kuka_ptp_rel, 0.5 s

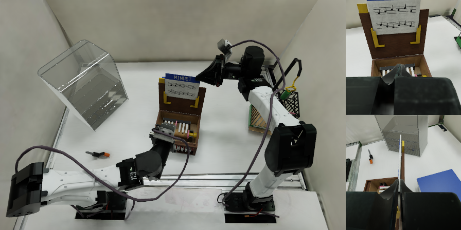R joints 6 102 83 11 -75 5, 413 -90 319, 15 99 -4, 97 -15 -20, 2. L joints -76 70 38 31 -57 -2, 223 14 267, 95 -31 0, -31 -95 2, 0. Camera -80 2 882, 50 1 -87, 1 -100 -1

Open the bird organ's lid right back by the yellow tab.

R: PTP_REL {A1 0.37, A2 0.12, A3 -2.98, A4 1.73, A5 0.28, A6 0.04}
R: GRIP(0.0)
